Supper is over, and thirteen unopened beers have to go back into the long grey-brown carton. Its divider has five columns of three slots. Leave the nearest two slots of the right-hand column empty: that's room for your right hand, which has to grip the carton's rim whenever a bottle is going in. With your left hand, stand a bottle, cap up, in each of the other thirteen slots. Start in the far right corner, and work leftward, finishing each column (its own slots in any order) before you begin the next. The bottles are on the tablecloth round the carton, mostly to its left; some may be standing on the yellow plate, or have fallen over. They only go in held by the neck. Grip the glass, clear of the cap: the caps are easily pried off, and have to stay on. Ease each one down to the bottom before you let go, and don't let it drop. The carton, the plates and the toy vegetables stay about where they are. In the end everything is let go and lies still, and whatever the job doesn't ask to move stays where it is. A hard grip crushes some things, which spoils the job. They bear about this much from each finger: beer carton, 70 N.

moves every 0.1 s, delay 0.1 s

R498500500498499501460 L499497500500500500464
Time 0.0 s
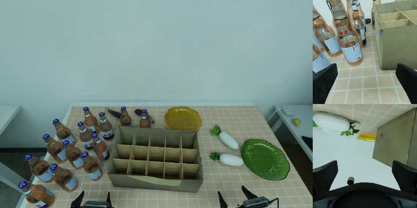C546 R579692310486529595402512482100 L436698308496537593599514498100

R497499499497499502460 L499494500499499500464
R493497498493497503465 L498486499498498498479
R490494497489496504485 L497477498497497498500
R486491497483495506495 L496466498496495496500
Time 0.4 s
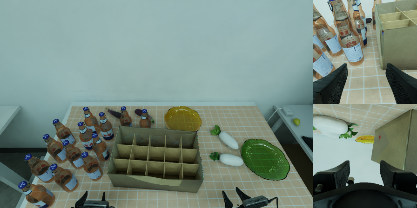C546 R578692310484534593403510479053 L435696308495538592599515499065

R484490497479495507500 L494460497495494495500
R483489500476497507500 L494452497493493494500
R483488502474499505500 L494447497492492493500
R486491503475501503500 L493444498491491494500
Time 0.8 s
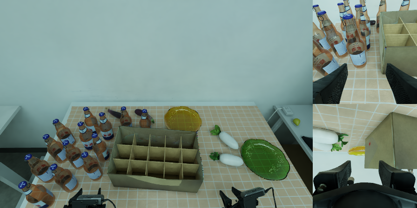C546 R573689309476553581403497474050 L433682307491544589599510505065

R487489507482504500500 L495463499494494495500
R487486512483508497500 L497464499494495495500
R480479522485515493500 L497463500493495494500
R474472531487520491500 L495456500492493494500
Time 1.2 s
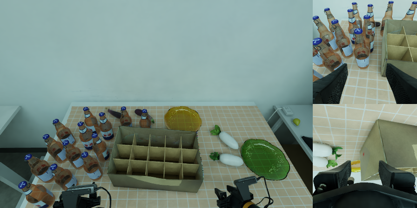C546 R567686310478572566403490478050 L432667306487551585599506512065

R471474531494520491500 L495461501493493494500
R470477527499518492500 L495469501494494495500
R478484519502514494500 L497480501496496496500
R484488513503510495500 L498486500497497497500
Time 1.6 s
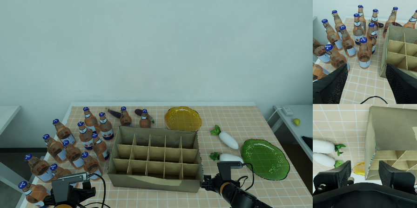C546 R556679319497579561400497498050 L430655306484557580598502519065

R494493507503506497500 L499492500498498498500
R499495505502503498500 L499496501
R502497503 L499498501
R501497503 L500498501
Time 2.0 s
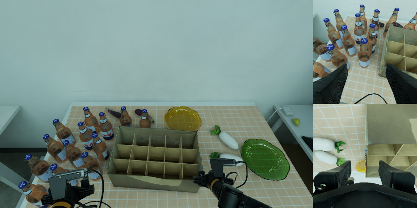C546 R553678321502578562400499504050 L430652306483559579598500520065

R501497503 L500498501
R502497503 L500497501
R502498502 L500498501
R501498501
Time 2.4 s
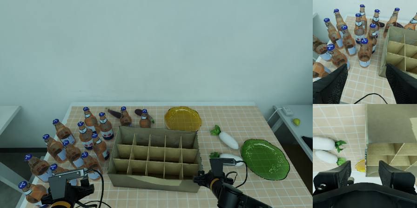C546 R553677322503578563400500504050 L430652306483559579598500521065

hold
hold
hold
hold
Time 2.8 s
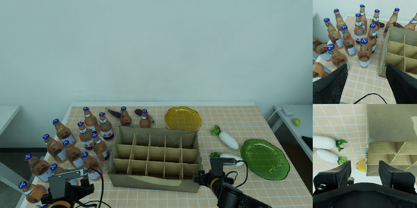C546 R553677322504578563400501505050 L430652306483559579598500521065

R499504501 L503502505500502500500
R498508502 L507503511500505500500
R498516507 L515508525500510500500
R498524511 L522513538501514501500
R498529516 L531520553502518500500
R498530518 L537523563502518500500
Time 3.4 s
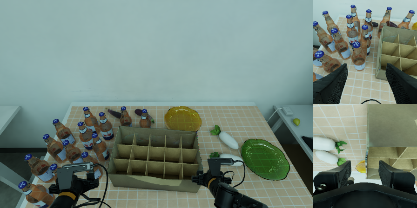C546 R553682324505578563400503505050 L434654314492560580600500510065

R499527518 L539524568505517500500
R499525517 L543523570507516500500
R500519513 L542522570510513499500
R500515509 L543521570511512499500
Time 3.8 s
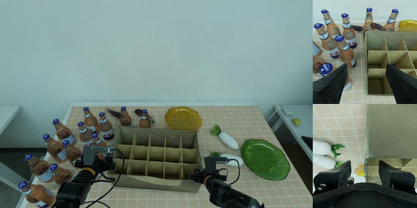C546 R553690330505578563400503505050 L447663337507558582600501491065

R500510505 L542519569512510498500
R501507503 L542519569511509498500
R501504501500500501491 L543513569512508497500
R501503501500500501491 L543507570512507497500
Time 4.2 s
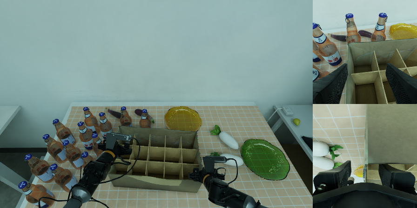C546 R553693332505577563400502504048 L461674360517551584598501479065

R501503500500500501482 L542505570510505497500
R501503500499500501482 L541505570507505498500
R501503500499500501482 L535507561505504499500
R501502500500500500483 L529508553504502499500
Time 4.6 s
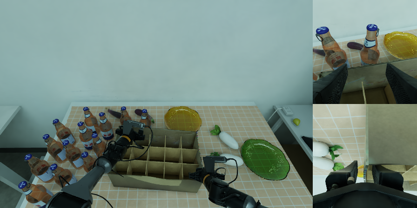C546 R553693332504577563400502504023 L475679384524545586596501473065

R500502499500500500486 L518506536503501499500
R500501499500500500490 L511504525
R501500499500501500494 L504498512
L501494506503500499500
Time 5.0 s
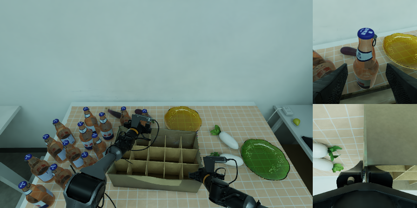C546 R553693332503577563400500505004 L481685396525545586596502471065

L500492502503500498500
L500491502503500498500
L500491501
L499492501
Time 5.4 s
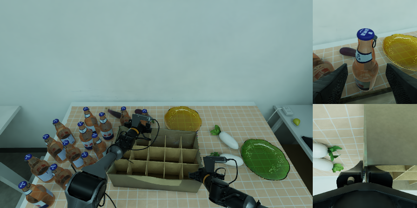C546 R553693332503577563400500505004 L482685397526544586596501471065

L499493501
L499495501
L499496500
L499497500
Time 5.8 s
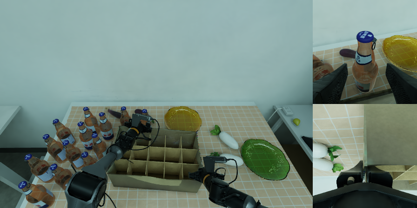C546 R553693332503577563400500505004 L482684397526543586596501471065

L499497500
L500498499
L500498499
hold
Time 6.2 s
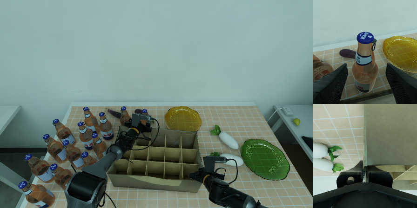C546 R553693332503577563400500505004 L482683397526543587596501471065

hold
hold
hold
L500503507500499501500
L499504515
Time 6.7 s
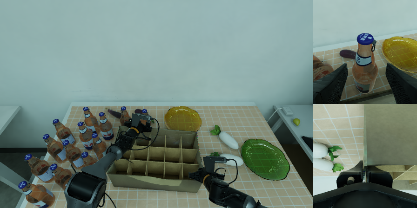C546 R553693332503577563400500505004 L482683397526542587596501471065

L502508523
L504514527498498499500
L503517524497498499500
L503517519497499500500
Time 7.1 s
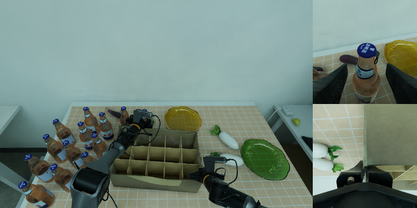C546 R553693332503577563400500505004 L484683404526540588596502471065

L501514512497499500500
L500511508
L499509504497499500460
L498508503497499500460
